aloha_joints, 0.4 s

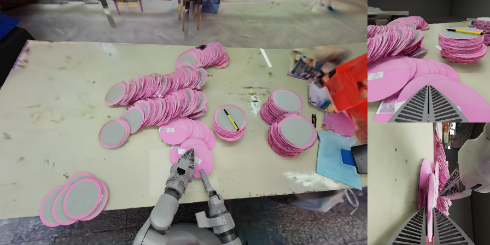R joints -39 -47 -65 -101 -34 -40 -23, 602 -153 40, 96 17 -20, 20 4 98, 12. L joints 29 -2 30 -76 -9 35 -2, 708 -118 63, 74 -45 -50, -52 -86 1, 0. Base. Camera 521 -37 777, 44 -8 -89, -14 -99 2
[0.501, -0.035, 0.522, -1.322, -0.151, 0.617, -0.029, 0.00, -0.686, -0.827, -1.139, -1.765, -0.596, -0.707, -0.408, 0.10, 0.000, 0.000, 0.000]

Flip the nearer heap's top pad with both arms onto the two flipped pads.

[0.670, -0.116, 0.323, -1.735, -0.276, 0.923, 0.122, 0.18, -0.688, -0.859, -1.129, -1.831, -0.599, -0.728, -0.383, 0.00, 0.000, 0.000, 0.000]
